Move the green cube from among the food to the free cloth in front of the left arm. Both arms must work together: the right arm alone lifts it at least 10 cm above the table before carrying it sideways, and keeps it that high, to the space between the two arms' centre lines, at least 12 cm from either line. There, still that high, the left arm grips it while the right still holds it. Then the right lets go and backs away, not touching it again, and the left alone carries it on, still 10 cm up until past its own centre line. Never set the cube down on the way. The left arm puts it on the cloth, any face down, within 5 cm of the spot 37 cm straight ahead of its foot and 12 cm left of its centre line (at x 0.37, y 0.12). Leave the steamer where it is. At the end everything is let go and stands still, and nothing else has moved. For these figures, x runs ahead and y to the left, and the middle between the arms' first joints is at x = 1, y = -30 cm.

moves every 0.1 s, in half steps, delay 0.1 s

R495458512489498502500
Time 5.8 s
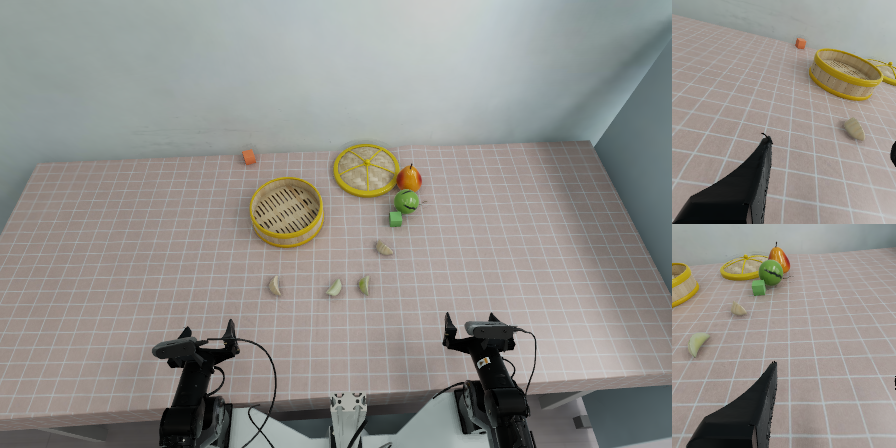C556 R574725336497540591600507500100 L425721330497536593598481510100

R490418525476496502500
R486398539473496502495
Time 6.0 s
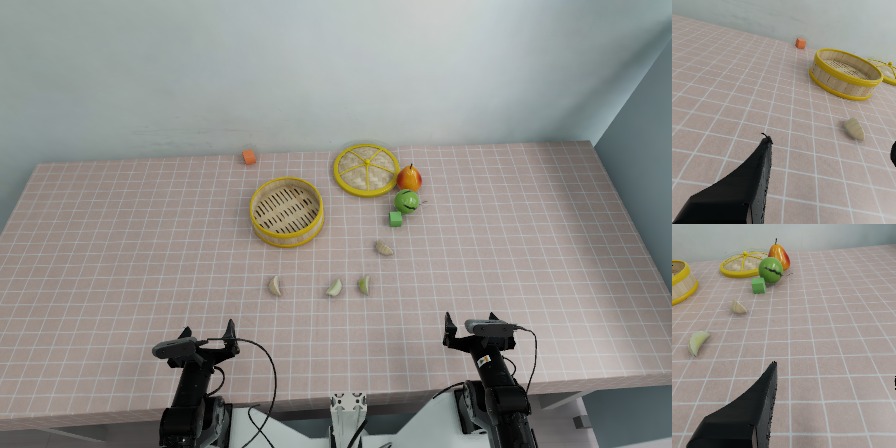C556 R574721337496546589600508500100 L425721330497536593598481510100

R485404547476496502495
R483428554476496502494
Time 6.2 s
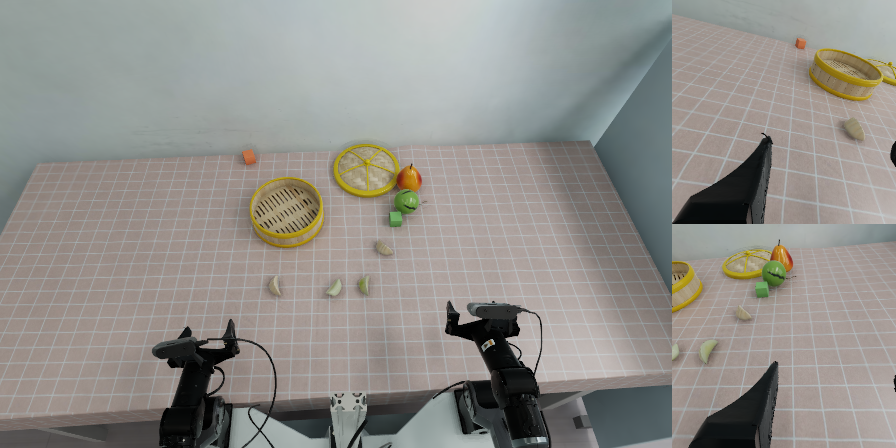C556 R572710341494553584600509501095 L425721330497536593598481510100

R484440558476498502500
R484450564477498501500
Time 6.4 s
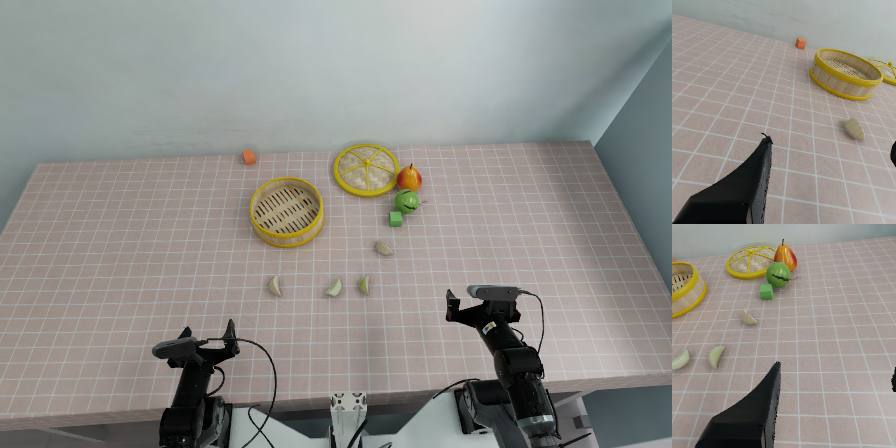C556 R571706345493558581599510501092 L425721330497536593598481510100

R485454568480498499500
R483462575480498499495
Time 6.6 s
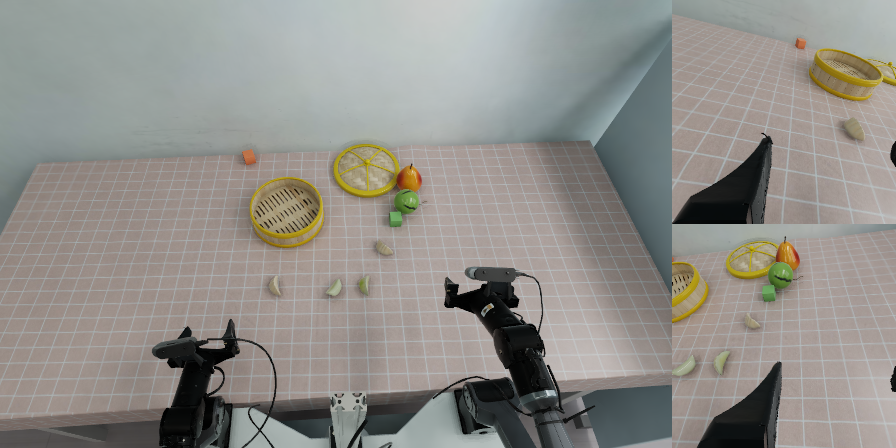C556 R569702352492564577599511501091 L425721330497536593598481510100

R480468578479498497495
R480478581479498497495
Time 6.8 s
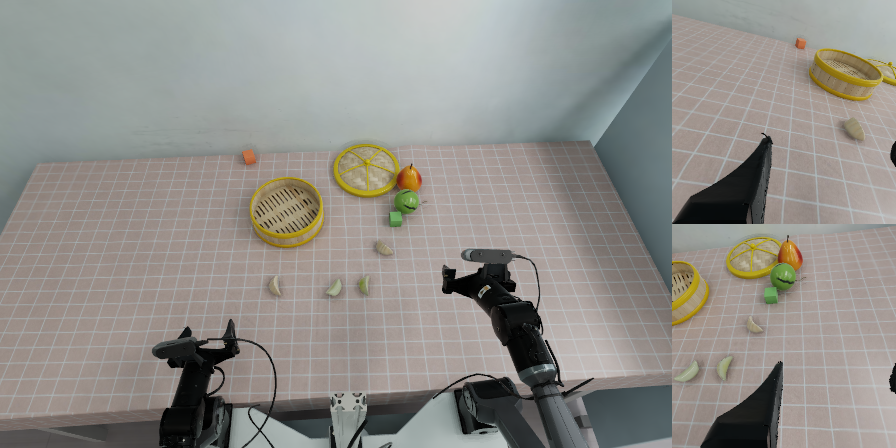C556 R568700357492567574599510501088 L425721330497536593598481510100

R480484581480500496500
R477492581482500497500
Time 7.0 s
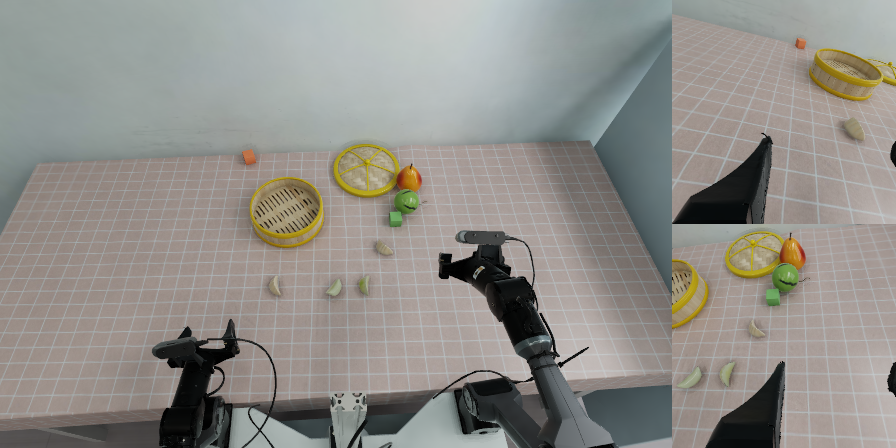C556 R566698363492571570600510501086 L425721330497536593598481510100

R475498582482500497500
R475506582483500496495
